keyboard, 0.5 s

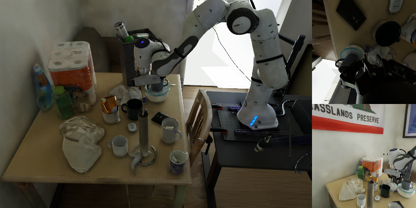R -52 844 1100, 0 97 26, -98 5 -19, 42. Camera 1000, 2 66 75, 100 -2 0

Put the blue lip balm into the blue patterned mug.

> a4 f34 w4 i1 e8 j2 x1
